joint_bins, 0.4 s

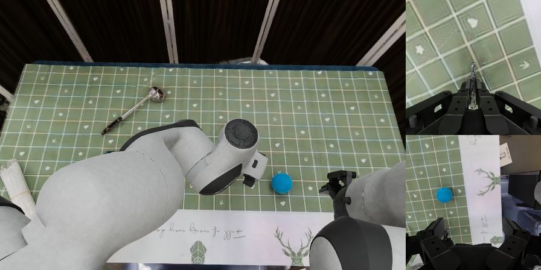R joints -1 -40 -1 -152 1 112 44, 335 -255 306, 0 2 -100, -100 1 0, 85. L joints -18 27 -16 -124 14 149 21, 469 -67 41, 1 0 -100, -94 34 -1, 6. Camera 261 -10 858, 37 3 -93, 11 -99 1

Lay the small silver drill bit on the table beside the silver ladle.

128 128 128 128 128 128 128 255 136 109 123 124 118 114 140 0
